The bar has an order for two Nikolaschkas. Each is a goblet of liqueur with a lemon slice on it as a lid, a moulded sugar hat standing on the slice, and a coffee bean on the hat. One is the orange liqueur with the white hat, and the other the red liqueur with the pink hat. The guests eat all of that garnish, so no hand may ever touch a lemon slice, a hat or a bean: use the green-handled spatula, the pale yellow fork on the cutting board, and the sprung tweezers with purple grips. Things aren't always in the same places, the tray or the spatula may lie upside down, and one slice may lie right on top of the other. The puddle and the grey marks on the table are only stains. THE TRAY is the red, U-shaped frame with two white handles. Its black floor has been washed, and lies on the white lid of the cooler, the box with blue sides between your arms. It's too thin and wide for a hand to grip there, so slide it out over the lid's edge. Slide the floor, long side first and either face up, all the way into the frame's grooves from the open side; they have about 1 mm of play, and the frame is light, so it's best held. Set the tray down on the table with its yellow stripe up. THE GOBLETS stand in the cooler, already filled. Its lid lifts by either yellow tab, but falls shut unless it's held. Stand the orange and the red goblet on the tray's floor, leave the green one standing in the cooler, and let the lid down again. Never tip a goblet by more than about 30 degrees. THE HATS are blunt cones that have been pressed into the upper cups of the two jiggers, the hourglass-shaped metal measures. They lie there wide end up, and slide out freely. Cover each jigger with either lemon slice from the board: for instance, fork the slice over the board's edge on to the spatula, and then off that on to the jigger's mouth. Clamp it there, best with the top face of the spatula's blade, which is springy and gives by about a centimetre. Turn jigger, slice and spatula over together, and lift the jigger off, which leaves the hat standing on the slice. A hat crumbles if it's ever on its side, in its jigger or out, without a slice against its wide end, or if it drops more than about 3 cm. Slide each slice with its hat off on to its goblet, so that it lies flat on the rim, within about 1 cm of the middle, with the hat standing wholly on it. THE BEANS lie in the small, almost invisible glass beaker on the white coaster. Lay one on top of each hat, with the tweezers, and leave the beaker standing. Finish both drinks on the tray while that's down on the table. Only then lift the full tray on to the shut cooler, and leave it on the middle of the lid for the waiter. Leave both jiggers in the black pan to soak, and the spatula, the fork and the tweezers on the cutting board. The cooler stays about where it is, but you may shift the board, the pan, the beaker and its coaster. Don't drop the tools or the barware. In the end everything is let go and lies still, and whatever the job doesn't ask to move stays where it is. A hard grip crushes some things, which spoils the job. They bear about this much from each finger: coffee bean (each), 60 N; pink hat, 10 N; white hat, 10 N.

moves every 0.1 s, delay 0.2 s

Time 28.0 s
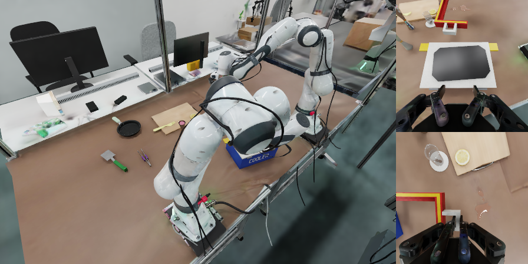C544 R548708548502600500481501598012e648580529 L593707430485591538593500536075e526577348

R535491492496526502490
R535491489497527502490
R534491486497527503490
R533491482497526503490
